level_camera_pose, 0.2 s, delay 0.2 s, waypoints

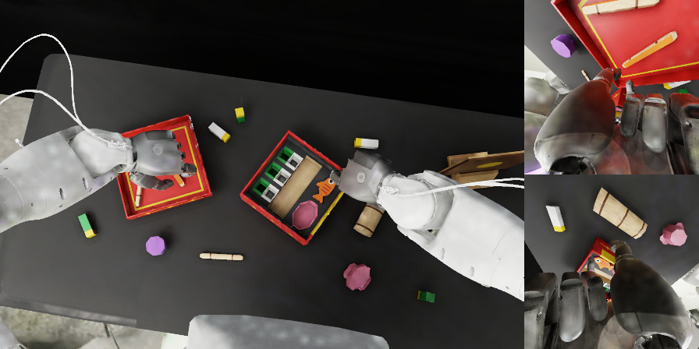R 198 931 161, 20 96 19, 70 -1 -71, 53, tips -55 -63 199, -52 -127 199, -26 -77 96, -8 -80 90, 10 -87 79. L -179 955 176, 8 99 -11, 83 0 56, 20, tips -45 81 192, -44 109 192, -25 79 99, -6 81 93, 14 87 84. Camera 1030, 0 98 19, 100 0 0
R550733290520596519570499429053t500500500i500500500m500500500r500500500l500500500 L455739294508599489583500556020t500500500i500500500m500500500r500500500l500500500

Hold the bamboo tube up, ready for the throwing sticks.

R562732283514597522585500447055 L455739294508599489583500556022t501501499i500499500
